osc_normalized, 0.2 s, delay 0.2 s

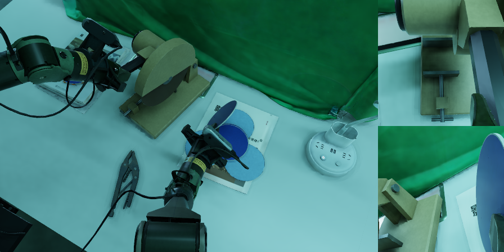R 476 -135 100, 95 10 -28, -6 -85 -52, 3. L 414 94 264, 64 -13 -76, -19 -98 0, 24. Camera 106 -265 829, 41 23 -88, 50 -87 1

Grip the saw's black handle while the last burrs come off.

[-0.047, -0.098, -0.050, 0.417, 0.168, -0.121, 1.00, 0.000, 0.002, 0.000, 0.000, 0.000, 0.000, 1.00]
